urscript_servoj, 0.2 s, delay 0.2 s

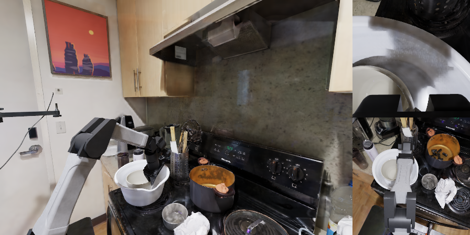R joints 12 120 92 -39 -10 0, 436 119 90, 34 24 -91, 26 -95 -15, 6. Camera 29 -444 530, 72 68 -14, 68 -73 -1
servoj([0.2036, 2.0973, 1.6075, -0.6810, -0.1662, 0.0010])
rq_move(234)

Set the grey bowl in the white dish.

servoj([0.2044, 2.1012, 1.5860, -0.6493, -0.1620, -0.0006])
rq_move(179)
